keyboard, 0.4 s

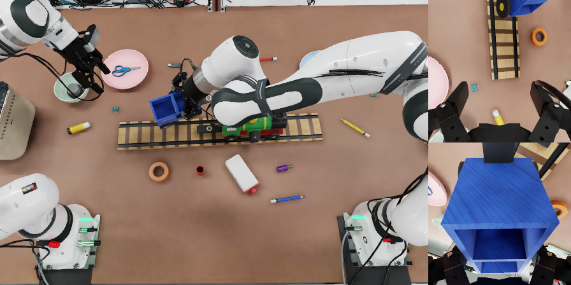R -134 823 449, -58 81 0, 36 26 -90, 73. L -364 791 517, 38 89 -25, -1 -26 -96, 87. Camera 1035, -1 93 36, 100 1 0

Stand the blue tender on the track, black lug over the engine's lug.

R> a9 f37 s10 k9 e12 l3 x40 L> d1 x1
